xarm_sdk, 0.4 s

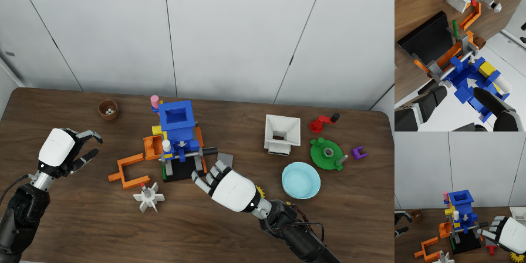R 366 -44 200, 65 57 -51, -11 73 67, 33, tips -6 128 181, -6 180 177, -16 123 108, -30 128 112, -51 130 118. L 435 251 182, 33 -59 -74, 69 -39 61, 18, tips 44 143 166, 43 179 163, 39 129 100, 54 131 101, 76 130 103. Camera 102 -56 1005, 44 4 -90, 8 -100 0
right.set_servo_cartesian([366.0, -44.4, 200.2, 127.0, 32.4, 153.1])
right.set_gripper_position(291)
right.move_thumb(-5.6, 128.1, 181.4)
right.move_index(-6.4, 179.6, 177.2)
right.move_middle(-16.2, 122.8, 108.5)
right.move_ring(-29.8, 128.3, 112.1)
right.move_little(-51.0, 129.9, 118.1)
left.set_servo_cartesian([434.5, 251.3, 182.1, 140.3, 16.1, 47.6])
left.set_gripper_position(159)
left.move_thumb(44.3, 143.1, 166.3)
left.move_index(43.0, 178.7, 162.6)
left.move_middle(39.4, 128.6, 100.3)
left.move_ring(54.3, 130.8, 101.3)
left.move_little(76.0, 130.2, 103.0)

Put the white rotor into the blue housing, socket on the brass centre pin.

right.set_servo_cartesian([352.0, 0.1, 183.5, 132.8, 41.1, 163.7])
right.set_gripper_position(265)
right.move_thumb(-5.9, 127.5, 181.6)
right.move_index(-6.5, 180.3, 177.3)
right.move_middle(-16.2, 122.9, 108.4)
left.set_servo_cartesian([423.5, 285.9, 210.4, 133.9, 10.9, 53.1])
left.set_gripper_position(215)
left.move_thumb(44.0, 143.6, 166.1)
left.move_index(42.8, 178.1, 162.4)
